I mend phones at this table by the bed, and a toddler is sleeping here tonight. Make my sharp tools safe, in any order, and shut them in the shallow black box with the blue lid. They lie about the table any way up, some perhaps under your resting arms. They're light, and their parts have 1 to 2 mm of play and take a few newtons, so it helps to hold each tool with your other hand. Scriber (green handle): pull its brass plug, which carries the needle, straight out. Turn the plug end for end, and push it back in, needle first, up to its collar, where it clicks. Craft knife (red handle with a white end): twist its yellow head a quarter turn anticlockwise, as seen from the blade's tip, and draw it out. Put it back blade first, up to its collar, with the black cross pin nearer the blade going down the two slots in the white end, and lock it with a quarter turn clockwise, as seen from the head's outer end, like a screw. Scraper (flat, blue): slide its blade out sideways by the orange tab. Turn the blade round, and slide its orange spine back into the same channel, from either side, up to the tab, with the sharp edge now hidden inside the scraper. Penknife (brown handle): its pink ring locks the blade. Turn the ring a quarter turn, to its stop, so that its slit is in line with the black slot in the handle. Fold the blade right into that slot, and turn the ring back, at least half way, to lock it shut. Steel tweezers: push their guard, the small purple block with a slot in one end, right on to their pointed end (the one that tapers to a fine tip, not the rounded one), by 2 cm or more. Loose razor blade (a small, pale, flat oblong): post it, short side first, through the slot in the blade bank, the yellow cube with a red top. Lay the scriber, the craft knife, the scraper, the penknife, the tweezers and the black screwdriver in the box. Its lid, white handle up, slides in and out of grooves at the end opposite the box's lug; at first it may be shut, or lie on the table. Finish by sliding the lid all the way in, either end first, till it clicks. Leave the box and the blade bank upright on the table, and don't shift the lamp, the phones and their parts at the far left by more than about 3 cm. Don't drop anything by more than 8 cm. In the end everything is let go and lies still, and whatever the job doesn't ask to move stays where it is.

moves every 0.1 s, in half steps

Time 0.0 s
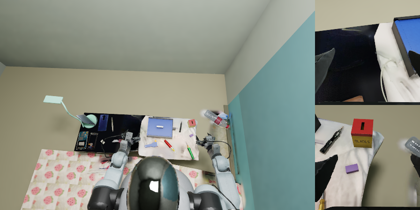C565 R590816334484558580598500520092e604748187 L455816339515559579598504479093e421763192

R490502503498494496460 L506502501493496493460
R480502506493488493460 L514502505489492485460
R455502516486474483460 L534498517477482466460e534530539
R434500526482462476467 L546500520464474453471e487530573
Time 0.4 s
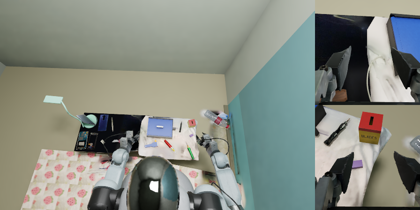C565 R584818335480566572594494532049e610747195 L459818340519567571598483490049e425766198

R409498536477446472479 L557496529453464448483
R397502539475436470488e585466667 L567504526443458443491
R397502541475432472500e565464687 L581514525428448438500e525544646
R401506541476430474500 L590518522418440435500e594552654
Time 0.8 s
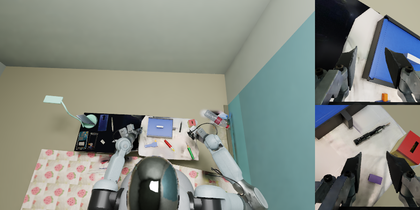C565 R566819341468581549572487568033e623742222 L467818345524578558588458520036e421771214

R401506543478428480500 L601514525412434440500e635548667
R401506543479428486500 L607510525409432444500e642528672
R413506540483436491500 L601508525412430456500e558496682
R429506536486446495500 L585508527421436469500
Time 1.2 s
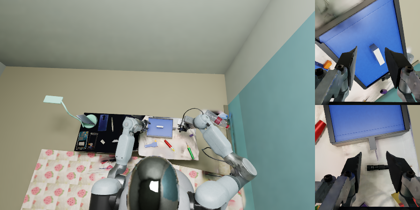C565 R543820349459590514522495597033e618740259 L488819351539590519541464584036e439775249

R456506524490466497500 L556516519432446486500
R476504520494480499500 L540520519437450496500e433430647
R493504507498490500500 L525516514458468500500e473448597
R498504504 L509516509474482502500
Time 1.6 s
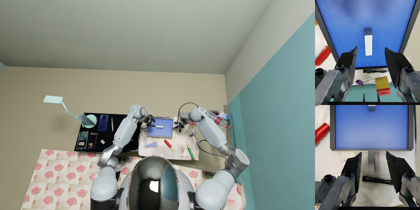C565 R538820352458590505509499600033e612740270 L497821354542591497512498599036e427764274

L500510502486490501500
Le495492510
hold
L496502502
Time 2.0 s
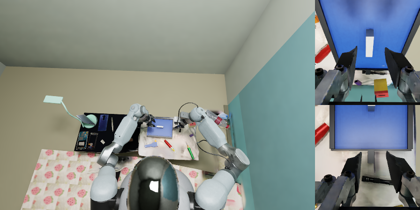C565 R538820352458590505509499600033e612740270 L497821354542591495509502600036e427763276

hold
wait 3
R500514500 L508510499
R500530500 L518520498
R500560496 L536540495
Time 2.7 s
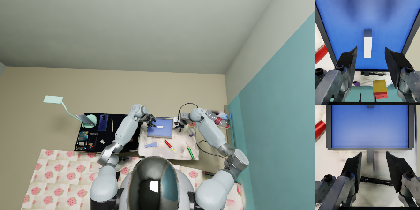C565 R538824353458590505509498600033e611741270 L499824355542591495509501600036e428763277

R499582494 L547556492e509496509
R501582492 L539558488e499492512
R501572494 L519552492
R502546500 L510532501
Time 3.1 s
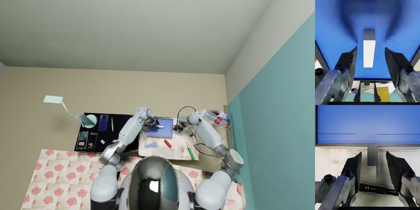C565 R538839352458590505509499600033e607745270 L506834354542591495509502600036e430762278

R502530498 L512520497
R500512500 L506510497e491494507
R498504500 L504504498e486492505
R496500500500500500468 L498500500502498502464
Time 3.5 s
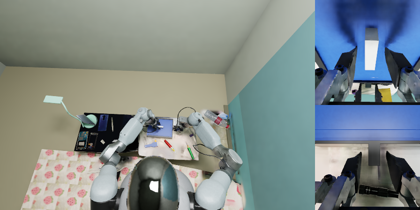C565 R538841352458590505509499600028e606746270 L507836354542591495509502600031e430762279

R498500500500500500468 L498500502500498500464
R498500500500500500478 L500500498500500500475
R498500500500500500487 L500502498500500500487
R498500500500500500487 L500500498500500500487
R498500500500500500487 L500500500500500500487
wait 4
L496500498
L492500499
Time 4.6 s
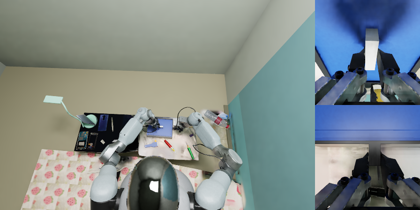C565 R538841352458590505509499600014e606746270 L507836354542591495508501600014e429762279

L480500500
L468500503
L446500505
R508500501 L428500506
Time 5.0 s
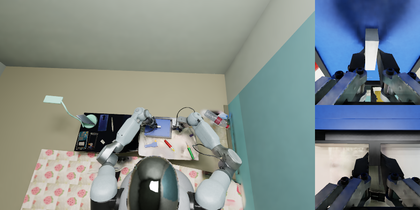C565 R537841352457590505508499600014e605747270 L500836354542591495509502600014e425761278

R510500501 L408500508
R506500499 L404500509
L394500509
L392500508
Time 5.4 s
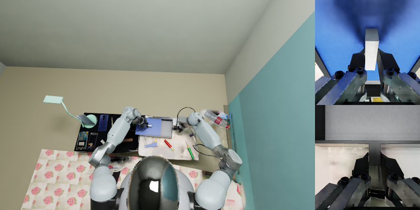C565 R538841352457590505509499600014e606746270 L480836356542591495509501600014e415759275

L390500506
L390500508
L402500507e474494484
L412500504e483498487
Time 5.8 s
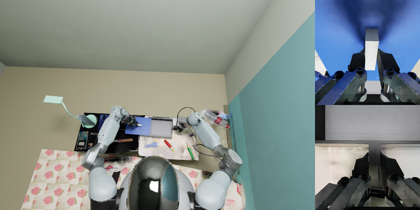C565 R538841352457590505509499600014e606746270 L458835357542591495509501600014e407756272

L442502503
L460502502
L484500499
L494498501
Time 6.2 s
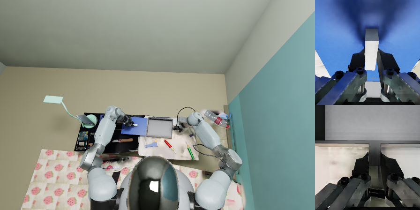C565 R538841352458590505509499600014e606746270 L451836357542591495508501600014e405756271

hold
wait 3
R500500500500500500519 L490488503
R500500500498500500519 L480480506500498500490
R500484500498500500516 L443492517502492500490
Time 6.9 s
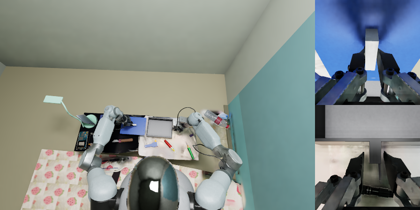C565 R539842351458591504509500600028e606746270 L448834358542591495507502600014e404755271

R496468502500500500506 L418510523502488500490
R496436502502504500508 L421540517498488502490
R498414498500508502507 L447556511498492502490
R507422487498528502505 L478552504e527514508
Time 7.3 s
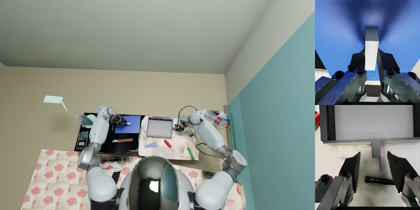C565 R540830351459591507517500599037e611742268 L435841362542591499501501600014e403753273

R516440476496546502500 L494542497e529516505
R533462447492566505500 L506520497500498498519
R515476463496542504500 L500510496500500500519
R546482448492562501500e589340502 L500504498500500500516
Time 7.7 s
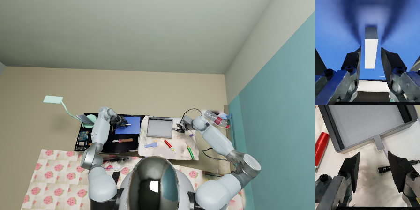C565 R544823346460590518549505587037e623731261 L435844362542591499501501600028e406755273

R560482430490580503500e580360469 L500504498500500500506
R569480416489596507500e567404424 L498504498
R578494389484590501500e556432407 L500504498
R581506370481576494500e544448410 L500504498
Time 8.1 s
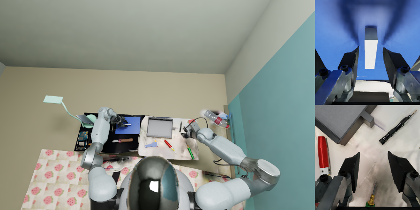C565 R556820333472590532586509550037e634715252 L435845362542591499501501600031e406755273

R566524362479544486500e526462435 L500504498
R547530377482518482500 L500504496
R538528404484508481500 L500504496
R532528413484506483500
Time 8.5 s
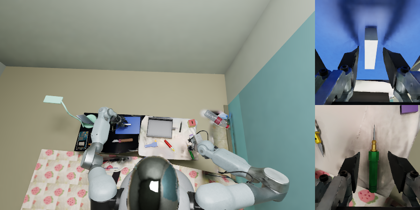C565 R568826310490597524594502534037e638710243 L435845362542591499501501600031e406755273

R521518442491506489500
R511512461493504495500
R500504482
R497502494e501494508
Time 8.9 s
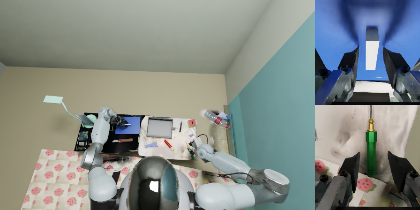C565 R571828303494598520595499532037e638709241 L435845361542591499501501600031e406755273

R496500498e501494508
R496498502
R496498502
R496500500
R496500500
R496500500
R496498502
R496498502
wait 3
R498514500 L500476500
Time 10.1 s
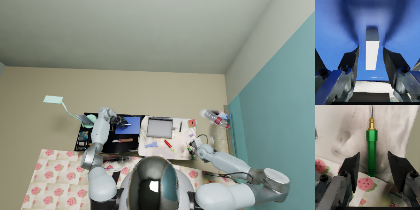C565 R571828303494598520595499532037e638709242 L435845361542591498501501600031e406755273

R500528498 L500454500
R502554496500498500500 L501440506
R501572494 L501440506
R501570494498498498500 L502466502
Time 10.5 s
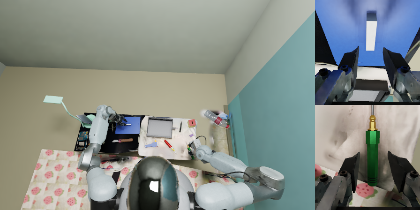C565 R571838303494598521594499533037e636713245 L435834362542591499501501600031e403754271

R500558498 L500488502
R498538502e490510527
R500524500e494500525
R500510502
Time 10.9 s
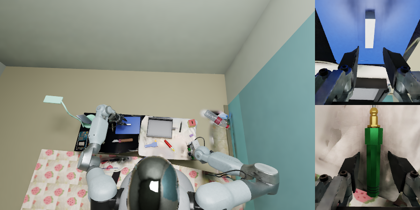C565 R571845303495598520594498533037e635716249 L435834362542591499501501600031e403754271

R498504502
R498502500500500502463
R498500502500500502463
R500500502500500500473
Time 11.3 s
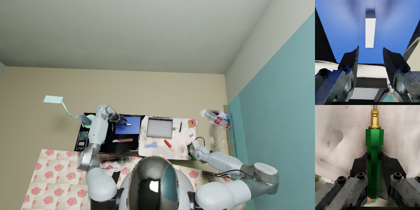C565 R571846303494598520594499533018e635716249 L435834362542591499501501600031e403754271

R500500502500500498483
R500500502500500500483
R498500500500498500483
hold
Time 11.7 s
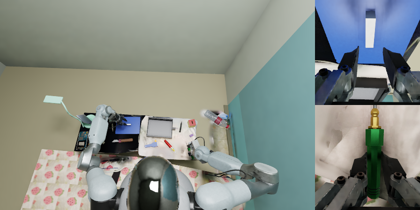C565 R571846303494598520594499533018e634716249 L435834362542591499501501600031e403754271

hold
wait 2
R500484500 L508494495506506497500
R500468500 L515488491512514495500
R489444509507500505490 L532472481529530489500
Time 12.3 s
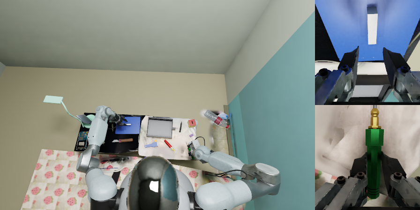C565 R571843302494598519594499534018e635715249 L436833360544590500505497600031e402754269

R476430518513498511490 L548456476543542486500
R446432529526494520490 L563444462557552487500
R425440539535492529490 L577434459569560486500
R407442536541490536490 L580432451574560491500e464498389
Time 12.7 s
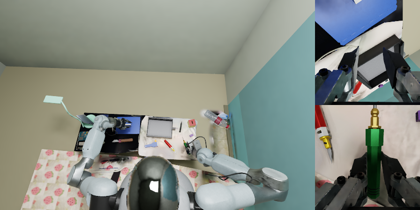C565 R559828311477589540592506539018e638709243 L449821353557580520541452577031e392754248

R401440541546490538490 L576432451576556495500e469488396
R397440539548488538490 L580430451578552499500
R397442541550490538490 L578432451580548501500
R395446542548490538490 L583432444581546505500e454446430
